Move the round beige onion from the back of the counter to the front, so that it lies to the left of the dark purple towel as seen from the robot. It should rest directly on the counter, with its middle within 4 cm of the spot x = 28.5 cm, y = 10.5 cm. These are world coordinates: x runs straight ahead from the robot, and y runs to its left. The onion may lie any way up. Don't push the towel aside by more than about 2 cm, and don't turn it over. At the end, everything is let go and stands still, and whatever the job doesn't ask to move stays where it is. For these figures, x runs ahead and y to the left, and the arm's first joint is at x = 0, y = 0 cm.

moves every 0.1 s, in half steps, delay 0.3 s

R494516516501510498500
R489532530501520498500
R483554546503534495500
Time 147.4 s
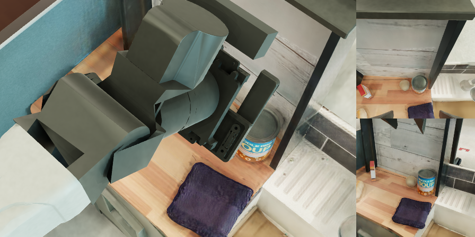C564 R509638317552564557576497435074

R484576548501544498500
R497572536499546498500
R507574535501550496495
R510574537502554493495
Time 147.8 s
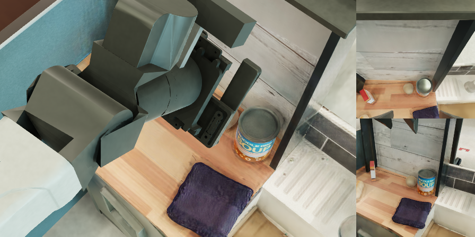C564 R504642325557561555571496430074

R508568529502550493500
R503576532502550493500
R504578532502552491500
R507572525502548491500
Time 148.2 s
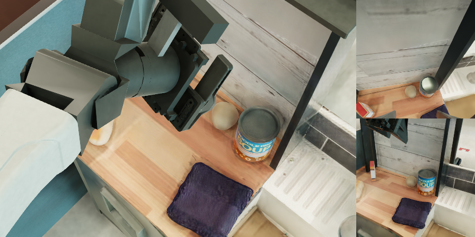C564 R503651334568560543556495417068

R507576527502548491500
R510570530506550490500
R514554529508544490500
R513556525506542490495
